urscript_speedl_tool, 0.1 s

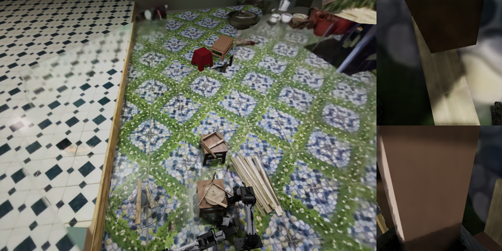R 326 1792 386, -75 63 -22, 64 77 0, 35. L 335 1883 262, 11 72 68, 99 0 -16, 93. Camera 1897, 0 81 59, 100 0 0

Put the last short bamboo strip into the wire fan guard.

speedl(in_tool([0.001, -0.002, -0.004, 0.00, 0.00, 0.00]), a=5) # right
rq_move(255) # right
speedl(in_tool([0.003, 0.003, -0.001, 0.00, 0.00, 0.00]), a=5) # left
rq_move(1) # left
